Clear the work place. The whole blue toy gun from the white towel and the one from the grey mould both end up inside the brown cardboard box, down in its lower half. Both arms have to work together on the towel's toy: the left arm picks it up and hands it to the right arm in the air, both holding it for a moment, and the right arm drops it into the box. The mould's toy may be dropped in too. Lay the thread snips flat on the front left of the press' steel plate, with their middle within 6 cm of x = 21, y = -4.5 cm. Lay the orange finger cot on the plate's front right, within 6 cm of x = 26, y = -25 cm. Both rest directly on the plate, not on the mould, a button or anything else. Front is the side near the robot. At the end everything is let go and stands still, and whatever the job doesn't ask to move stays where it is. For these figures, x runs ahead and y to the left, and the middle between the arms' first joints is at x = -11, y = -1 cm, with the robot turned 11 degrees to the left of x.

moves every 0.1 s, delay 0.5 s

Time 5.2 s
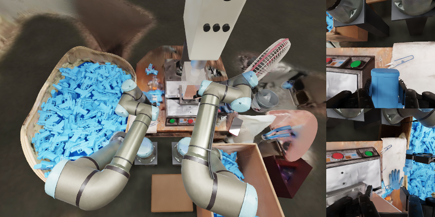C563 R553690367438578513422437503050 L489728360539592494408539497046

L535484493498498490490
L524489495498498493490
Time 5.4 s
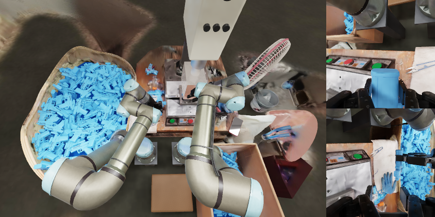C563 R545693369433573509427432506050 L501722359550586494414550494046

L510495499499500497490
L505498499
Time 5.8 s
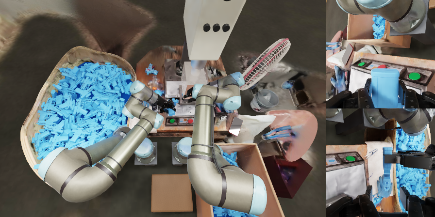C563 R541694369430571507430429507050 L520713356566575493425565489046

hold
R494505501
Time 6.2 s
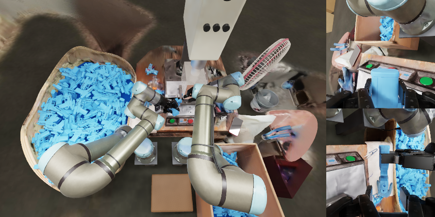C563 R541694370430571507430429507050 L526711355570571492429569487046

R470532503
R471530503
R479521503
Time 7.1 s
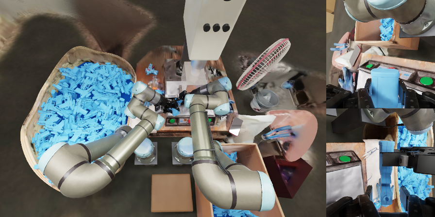C563 R530705371430571507430429507050 L526710355570571493429569487046

R499501500500501500460
R499501500500501500460
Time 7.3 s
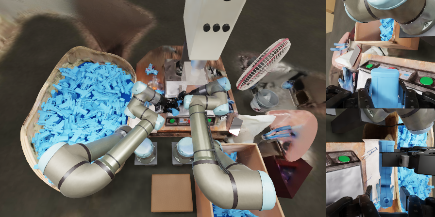C563 R529706371430571507430429507050 L526710355570571493429569487046

R499501500500500500468
R499500500500500500481
R499500500500500500481
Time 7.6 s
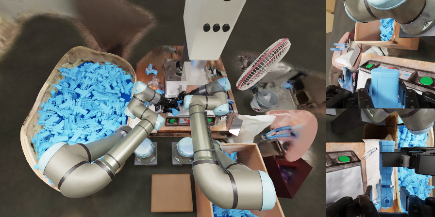C563 R529706371430571507430429507049 L526710355570571493429569487046

R500500500500500500481
hold
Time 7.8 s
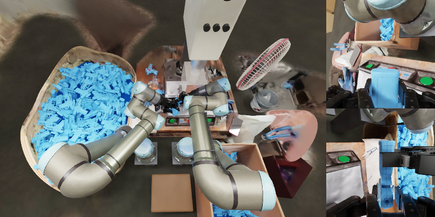C563 R529707371430571507430429508032 L526710355570571493429569487046

hold
hold
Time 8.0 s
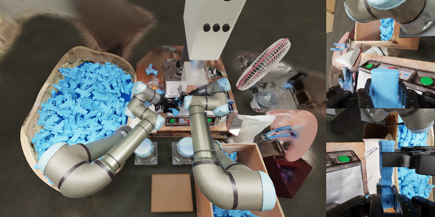C563 R529707371430571507430429507019 L526710355570571493429569487046

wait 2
L500499500500500500520
L499499500500500500520
R504495499 L494494501500500500520
R509491499 L489491501500500500514
R522479497 L477482505502501500500
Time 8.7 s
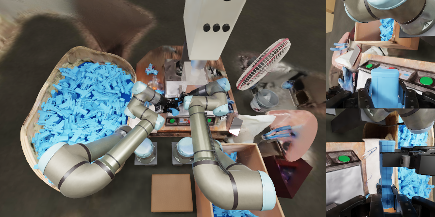C563 R529707371430571507430429507019 L526711355570571493429569487046

R531471496 L468478508504502500500
R549465492499503499490 L459484518512505501500
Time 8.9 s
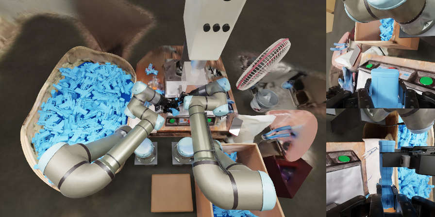C563 R529707371430571507430429507019 L526710355570571493429569487049

R559467489498506498490 L457495523518508501500
R570479484495511495490 L455512533527512502500
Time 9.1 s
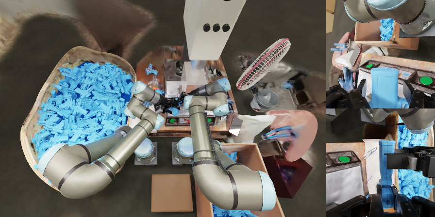C563 R529706370430571507430429508019 L525709355570571493429569487065

R572490482494513494490 L454520538532515502500
R574501480493515493490 L466526541535517503500
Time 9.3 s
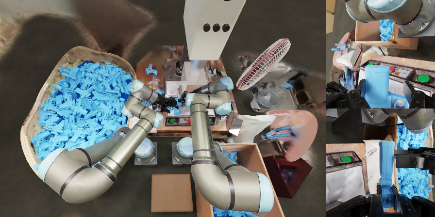C563 R533702370430571507430429508019 L521706356570571493429569489066

R574503480493516493490 L478526539535517503500
R573507477492517493490 L501524536534516503500
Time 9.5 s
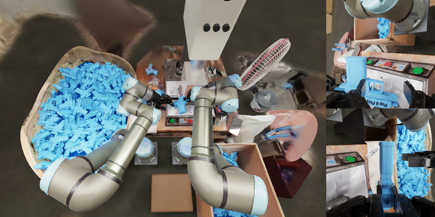C563 R542696369430571508429430510019 L513703358570572496428570497066

R573508476492517493490 L515523534534516502500
R570512471492517493490 L535520532533516502500
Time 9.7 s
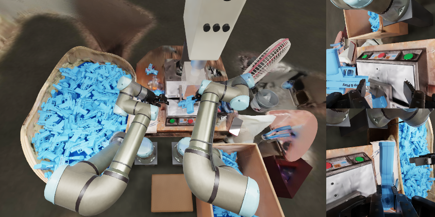C563 R555692366433574510428432517019 L505705364569573504428567514066

R568515467492517492490 L545520531532516502500
R563520460491518492490 L555520530531515502500
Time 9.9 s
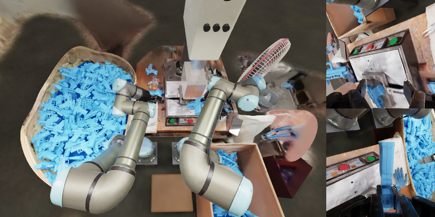C563 R568692363438577513427437526019 L499709372568573513429560537066

R559523457492518492490 L558522530531515502500
R552529452492518493490 L557524526523511502500
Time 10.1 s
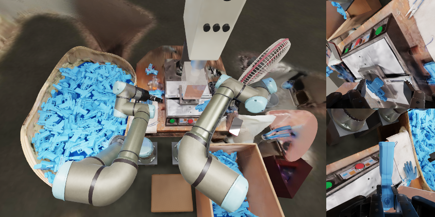C563 R578693361442580515428440534019 L498712377568571520431551552066

R548532449492518493490 L553525522514507502500
R541536445491518493490 L538520514505503501500
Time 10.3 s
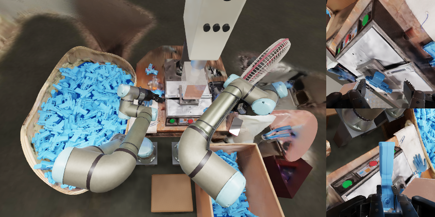C563 R594696355448584517430447547019 L505716385569566529438533571066

R537537444492517492490 L527514510
R533540442492516493490 L511507504
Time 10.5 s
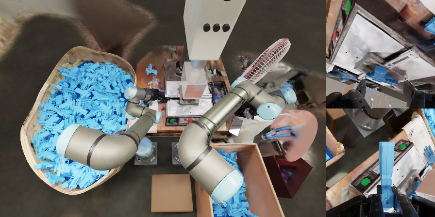C563 R603699350453587518432452555019 L512719389571562534443521580066

R532539442492516493490 L505503501
R531541442492517493490
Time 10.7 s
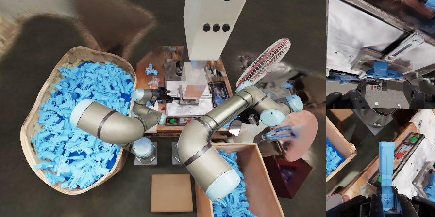C563 R616705340461590519438459567019 L525724396573556539451503587066

R530542443492517493490
R527548446492517493490
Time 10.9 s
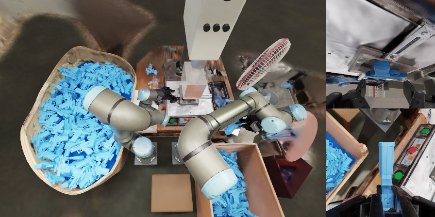C563 R624711330467593518444466576019 L532727399573556539453500588066

R525552449492517493490
R519559455492518492490
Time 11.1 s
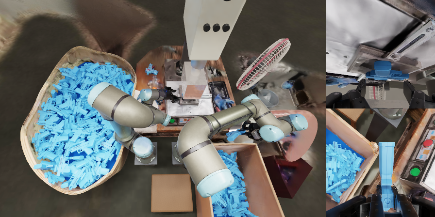C563 R630718320474595516451472583019 L534728399573555539453500588066

R515562459491518492490
R508561469492516493490
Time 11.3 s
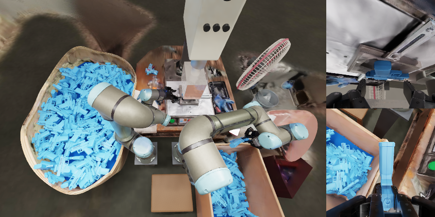C563 R634724312478596515457477587019 L534728399573555539453500588066

R505556476493514494490
R502541486496510496490
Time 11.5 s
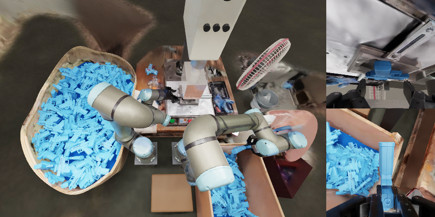C563 R640732302484598512466483592019 L534728399573555539453500588066

R501528490497507498490
R501511496
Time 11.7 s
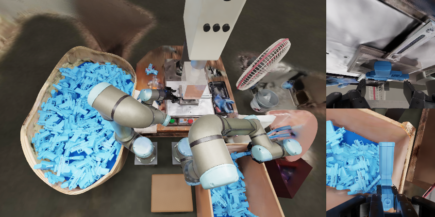C563 R645745292492599508478491597019 L534728399573556539453500588066

R500505498
hold
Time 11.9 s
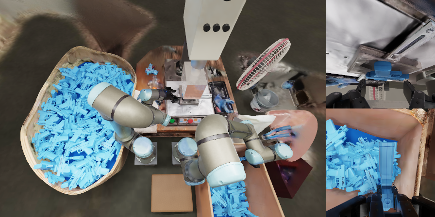C563 R646754288496600504485496599019 L534728399573556539453500588066

hold
hold
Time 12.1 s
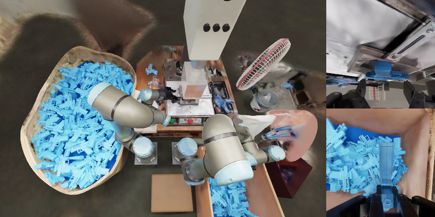C563 R647764284499600501494499600019 L534728399573556539453500588066

hold
R501499500500500499535 L505506503501499499500
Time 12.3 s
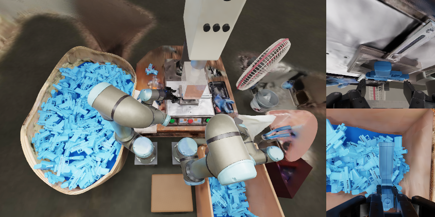C563 R647766284499600500495500600019 L534728399573556539453500588066

R501499500500500499535 L510511505502499497500
R500499500500500500535 L523525510503499493500
R500499500500500500525 L531533514504499491500
R500499500500500500512 L534533515503499493500
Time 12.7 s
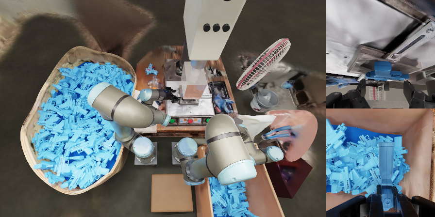C563 R647766284499600500495500600019 L534728399573556539453500588066

L529524514502499496500
L521514510
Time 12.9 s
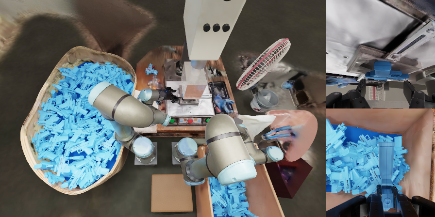C563 R647766284500600500495500600024 L535729400573555540452500588066

L515510508
L507504504
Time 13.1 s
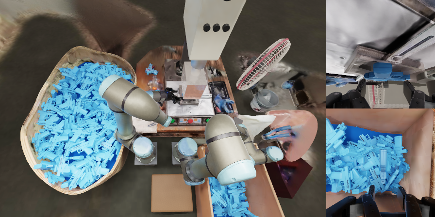C563 R647766284500600500495500600048 L539733402576550542452500588066

L503502502
hold
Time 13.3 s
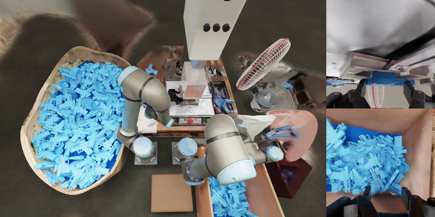C563 R647765284500600500495500600054 L543739404577547543451500587066

hold
R498496504500498500500 L501501501500500500460
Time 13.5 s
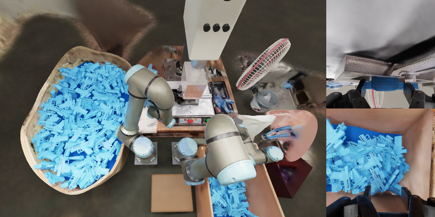C563 R647765284500600500495500600054 L548742407578546544451500587066

R496491509500497501500 L501501501500500500460
R490478521501492501500 L501500501500500500460
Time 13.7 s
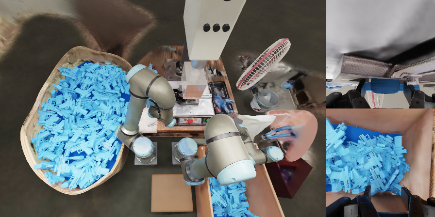C563 R647765284500600500495500600054 L549742407578545544451500587066

R486468529501490502500 L500499500500500500460
R482455540501485502500 L494495498500500500460
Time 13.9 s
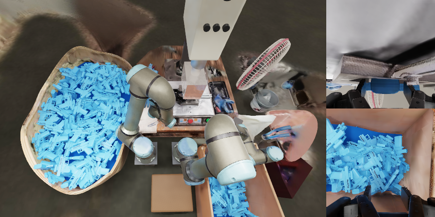C563 R647765284500600500495500600054 L549742407578545544451500587066

R480451544501484502500 L488490496500500500460
R478446548502482502500 L471487496500500500460
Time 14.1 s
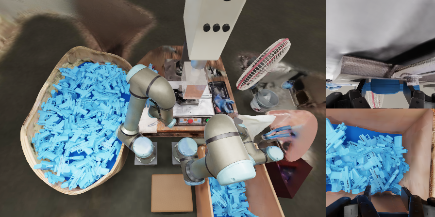C563 R647765284500600500494500600054 L550743407578546544451500587057

R478446548502483502500 L459487498
R477446549502483502500 L440486500
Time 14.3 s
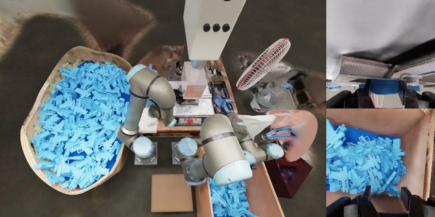C563 R645761288499600500490500599054 L550743408578546544451500587046

R476447548501483502500 L431485501
R472449548502482502500 L427484499
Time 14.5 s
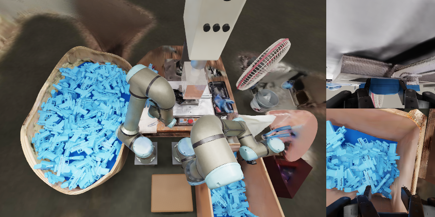C563 R641753295497600501481499598054 L549742407577546544451500587046

R469451548501481503500 L430484497500501500490
R463455547502481503500 L441479486500503502490
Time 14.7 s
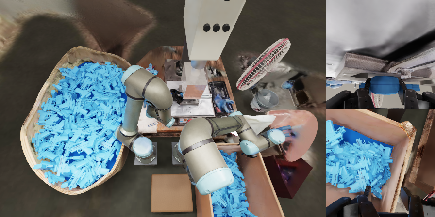C563 R636743303496600501470497595054 L544740406577546544451500587046

R459458547502480503500 L449475478499504503490
R453463545502480502500 L459470464499505505490
